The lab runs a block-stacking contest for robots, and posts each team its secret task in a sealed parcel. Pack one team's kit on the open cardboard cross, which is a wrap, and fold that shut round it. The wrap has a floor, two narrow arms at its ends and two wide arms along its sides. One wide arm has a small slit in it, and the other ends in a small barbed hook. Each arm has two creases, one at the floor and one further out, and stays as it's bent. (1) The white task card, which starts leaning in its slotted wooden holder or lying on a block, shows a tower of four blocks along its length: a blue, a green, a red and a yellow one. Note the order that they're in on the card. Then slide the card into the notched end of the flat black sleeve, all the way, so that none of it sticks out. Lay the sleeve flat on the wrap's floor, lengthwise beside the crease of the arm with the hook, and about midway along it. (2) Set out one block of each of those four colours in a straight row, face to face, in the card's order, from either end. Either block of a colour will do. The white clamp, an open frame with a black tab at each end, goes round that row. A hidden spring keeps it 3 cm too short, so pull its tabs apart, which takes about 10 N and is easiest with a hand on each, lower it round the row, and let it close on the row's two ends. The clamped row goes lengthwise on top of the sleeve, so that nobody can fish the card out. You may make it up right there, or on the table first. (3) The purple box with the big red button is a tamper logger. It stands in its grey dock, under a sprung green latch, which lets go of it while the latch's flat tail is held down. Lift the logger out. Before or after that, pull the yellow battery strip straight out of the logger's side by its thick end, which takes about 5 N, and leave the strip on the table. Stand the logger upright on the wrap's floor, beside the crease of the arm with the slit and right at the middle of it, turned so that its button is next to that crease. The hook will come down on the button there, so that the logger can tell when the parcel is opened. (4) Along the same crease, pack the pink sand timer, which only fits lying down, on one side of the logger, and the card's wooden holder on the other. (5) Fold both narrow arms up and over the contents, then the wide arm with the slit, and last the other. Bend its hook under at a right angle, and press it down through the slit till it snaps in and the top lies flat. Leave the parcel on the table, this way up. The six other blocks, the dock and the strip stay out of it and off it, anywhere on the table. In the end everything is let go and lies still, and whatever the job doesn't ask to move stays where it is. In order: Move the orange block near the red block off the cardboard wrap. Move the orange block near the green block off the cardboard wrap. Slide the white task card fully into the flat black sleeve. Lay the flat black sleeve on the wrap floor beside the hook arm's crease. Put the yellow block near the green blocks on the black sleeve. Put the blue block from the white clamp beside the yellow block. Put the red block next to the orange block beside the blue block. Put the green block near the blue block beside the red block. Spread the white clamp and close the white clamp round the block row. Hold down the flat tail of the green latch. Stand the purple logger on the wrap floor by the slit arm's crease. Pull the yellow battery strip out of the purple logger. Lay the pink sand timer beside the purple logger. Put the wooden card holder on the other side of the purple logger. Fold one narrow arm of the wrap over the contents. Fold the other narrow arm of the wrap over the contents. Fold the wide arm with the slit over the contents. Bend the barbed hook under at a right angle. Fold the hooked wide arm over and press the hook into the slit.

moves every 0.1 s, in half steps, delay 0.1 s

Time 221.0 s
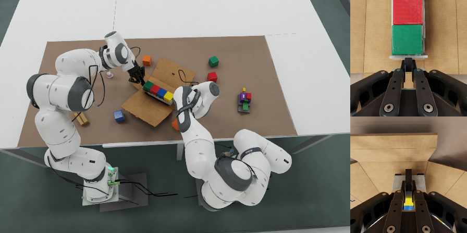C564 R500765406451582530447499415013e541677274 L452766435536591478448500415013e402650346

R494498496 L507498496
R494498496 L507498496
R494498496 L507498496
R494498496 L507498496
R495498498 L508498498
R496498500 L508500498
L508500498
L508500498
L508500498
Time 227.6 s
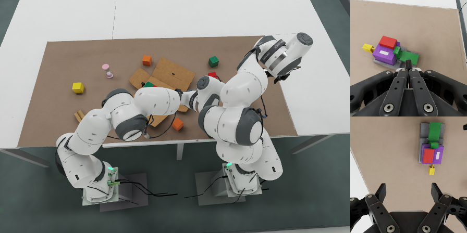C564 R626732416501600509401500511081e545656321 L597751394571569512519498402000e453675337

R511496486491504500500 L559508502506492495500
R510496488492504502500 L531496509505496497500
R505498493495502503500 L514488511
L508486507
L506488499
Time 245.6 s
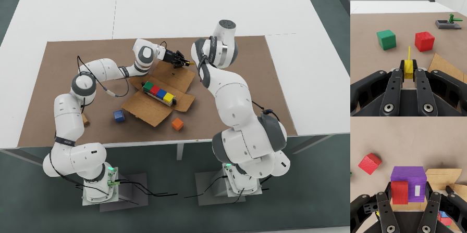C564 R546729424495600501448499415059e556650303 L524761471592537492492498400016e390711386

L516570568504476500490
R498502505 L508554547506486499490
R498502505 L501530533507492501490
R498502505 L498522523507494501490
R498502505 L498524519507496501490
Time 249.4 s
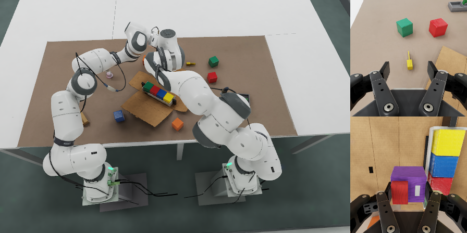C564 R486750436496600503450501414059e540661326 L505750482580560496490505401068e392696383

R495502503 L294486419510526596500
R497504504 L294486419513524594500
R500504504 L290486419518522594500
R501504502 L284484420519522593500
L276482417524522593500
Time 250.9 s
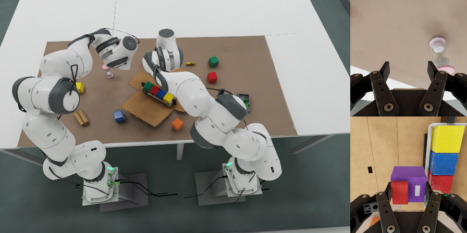C564 R485751436496600503447501415059e538664326 L412750465460581542430502429068e393646341

L396478431519490524500
L423476444512486514500
L433476455510486511500
L435478459509486509500
L435480459509486509500
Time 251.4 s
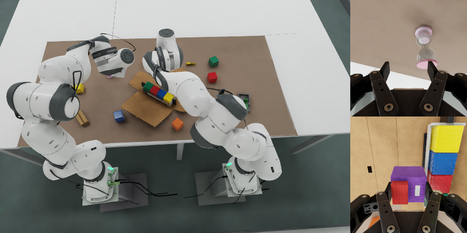C564 R485750436496600503448500415059e538664326 L404750460454575548427500431068e395643333

L440480460509486509500
R504504498 L455480464508490507500
R504504498 L475480472505494506500
R502504499 L491480482504498504500
L498482492
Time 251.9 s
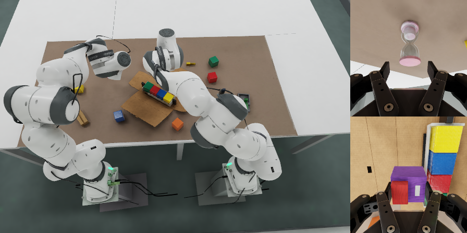C564 R485750436496600502447500415059e538663326 L396749455449572547432500427068e396642329

L504488500
L506498504
L507504505
L507508505
L505508506
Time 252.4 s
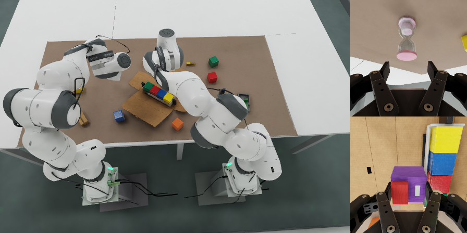C564 R485751436496600502447500415059e538663326 L396746454448570549432500427068e397641326

L505508506
L504508504
L504508504
L503506505
L503504505
L504500507
L502498508
L501498506
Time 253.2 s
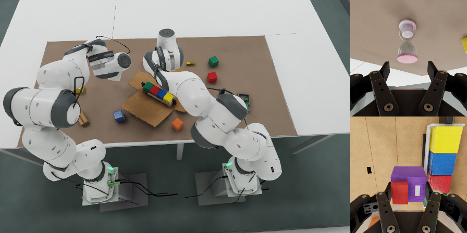C564 R485751436496600502447500415059e538663326 L396747454448571548432500427068e397641327

L501498502
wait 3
R502518499 L489524505
R502536499 L480550514
R502554499 L473568522
R501566502 L469578527
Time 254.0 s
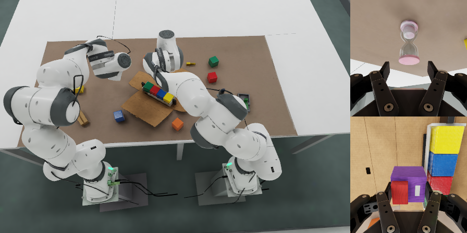C564 R485753435496600503447500415059e538663326 L396750455449571548432500427068e395642329

R501570506 L470572529
R501570511 L472560529
R501562515 L478536524
R502554517 L484516517
R500538518 L488500512504500504500
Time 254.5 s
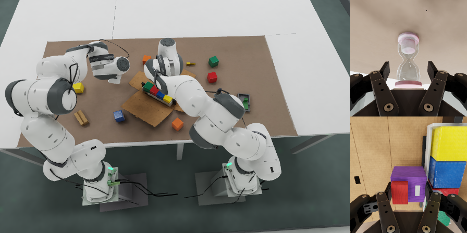C564 R485763434495600501447499415059e537665327 L393762459450573547432500427068e390646339

R499524516 L490492507505500506500
R499516516 L489490505505500506500
R499512516 L490492503505500506500
R498510514 L492494502
R498510514 L496496500
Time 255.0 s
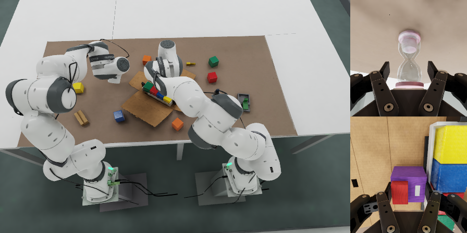C564 R485766434495600502447499415059e536666327 L392762460449571548432500427068e389646340

R501510515
R500508513
R499504512
R500504509
R500504504
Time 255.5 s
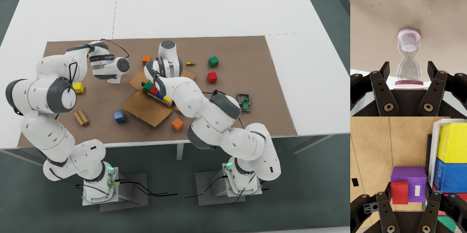C564 R485767435495600502448499415059e535667327 L391762460448571548432500427068e389646340

R501502502
hold
hold
R502504499
R502504499
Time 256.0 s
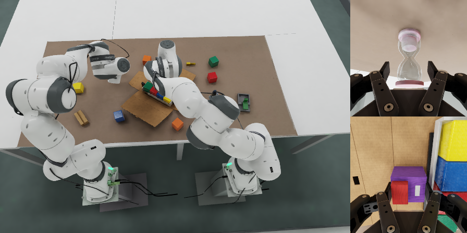C564 R485767436495600503448500415059e534668327 L392762460448571548432500427068e389646340

R502504499
R502504499
R502504499
R502504499
R502504499
R502502499 L501498497500500500460
R500500500 L499498498500500500460
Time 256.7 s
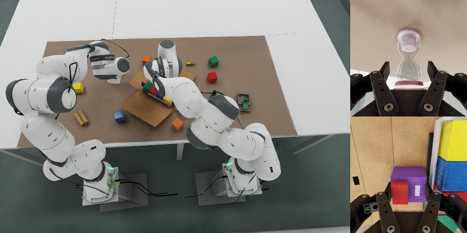C564 R485767436495600503448500415059e534668327 L391762460448571548432500427068e389646341

R500500500500500500514 L499498498500500500460
R500500500500500500509 L499498498500500500460
R500500500500500500509 L499498498500500500460
R497498499500500500505 L499498498500500500460
R494492496 L499498498500500500460
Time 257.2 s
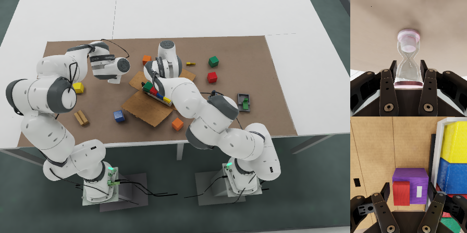C564 R486768436497600503448501415068e533669328 L391762460448571548432500427044e389646340

R488484495
R488482495
R490484494
R495488494
R498490492
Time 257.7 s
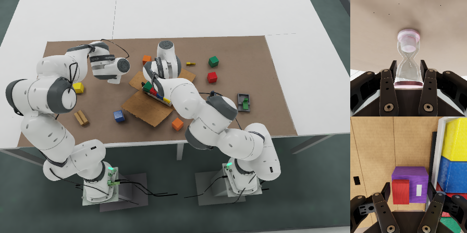C564 R485768437497600503448501414067e533670328 L391762460448570548432500427044e389646340

R501492493
R503496492
R504500494
R506504495
R507482496 L503468501
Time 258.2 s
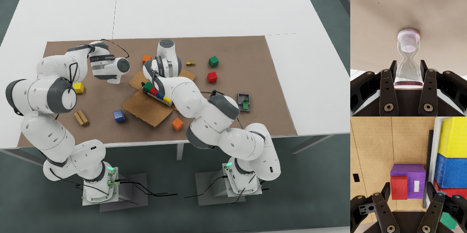C564 R484766436495600503448500414067e534668328 L391762460448570548432500427044e390646340

R507458496 L503436501
R512420496 L513414498495500494490
R516388496503498501500 L523402497490500489490
R556394506509490509500 L548410494480500478490
R596412513514484520500 L567424496472500471490
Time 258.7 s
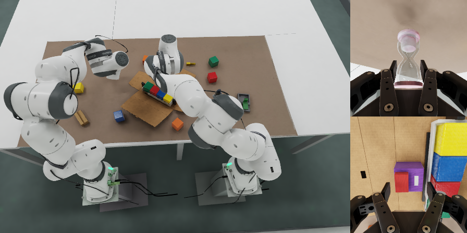C564 R485757437493600503448499415067e538664326 L393751459449574545434500425044e393643334

R643446514517474530500 L586444498465500461490
R673474512519470538500 L593458498461498457490
R680490502518466545460 L605472499455496451490
R672496495515464548460 L615482499450496444490
R657498493511462555460 L628494501446496437490
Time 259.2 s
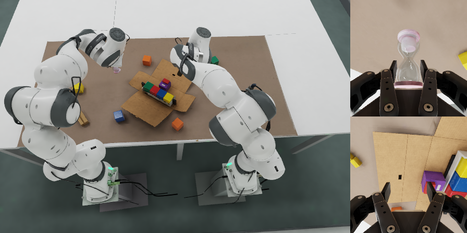C564 R514744444475596515459503409060e557649324 L409740454468591527437501422044e396642329

R647500499511464557460 L640506507446498431490
R648496514511466555463 L648514509445498425490
R651486521514466551474 L650516510443496421490
R631476526515470544488 L652524509443496417490
R612472527515474539500 L652530509445496416490
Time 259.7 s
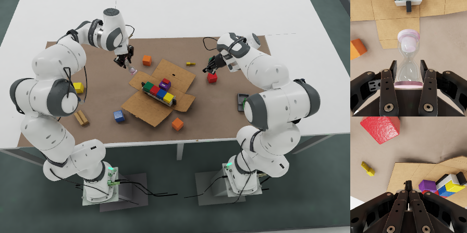C564 R546744444442581510479497402000e584640330 L433739450503600497443499418044e391647341

R563474524512484528500 L654554508446496413490e438606640
R525476523510490515500 L655574506447496412490e440622639
R500480518507492505500 L637580506454498420490
R491480513506494499500 L622578507461498430490
R494482510507494496500 L586546515474500448490
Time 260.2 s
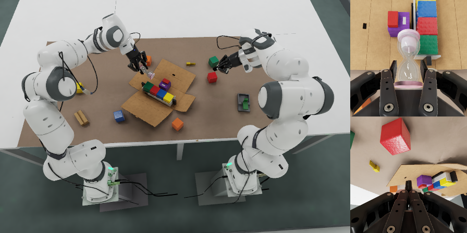C564 R558743447429570508486497401000e596640337 L457752446545584469447497415044e383660360

R497484508507496496500 L556514523487500464490
R501488506505496497500 L534488528496500475490
R504492503 L521474525500500482490
R504498500 L519474520501500484490
R505500497 L516478514501502484490
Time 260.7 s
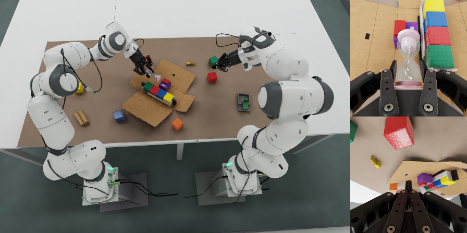C564 R557741448429570509488499401000e596640337 L464758447556574463448497415044e380670368

R506502495 L510486511500502487490
R506502495 L505496506498502492490
R504502496 L502502504497502495490
R505504497 L501504502
R505504497
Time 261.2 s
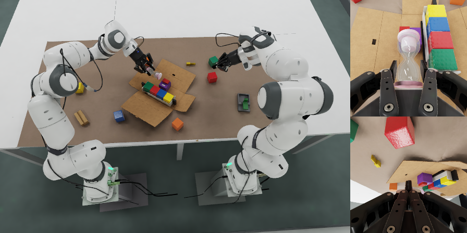C564 R557740448429570509488500401000e595640337 L466756449559572463447500415044e379670369

R505504497
R504504498
R503504496 L496496497
R501504497 L496496497
R501504497 L496498497
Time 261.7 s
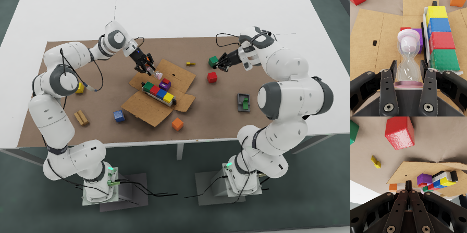C564 R557741448430571508488500401000e595640336 L466756449560570462447500415044e379672370

L495500498
L495500498
L494500496
L496500497
L496500497
L496502497
L496502497
L496502497
L498504496
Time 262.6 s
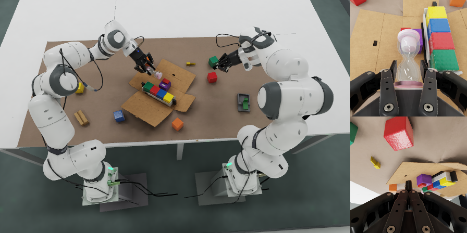C564 R558741448430571508488500401000e595640336 L466755449560570463447501415044e379672369

L498504496
L498506496
L498506496
L498504496
L497504499
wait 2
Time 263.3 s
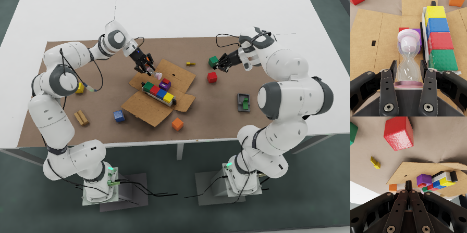C564 R558741448430571508488500401000e595640336 L466756449559571462446500416044e379671369

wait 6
L504524503
L504548503
L505572502
L511590504
L518584505
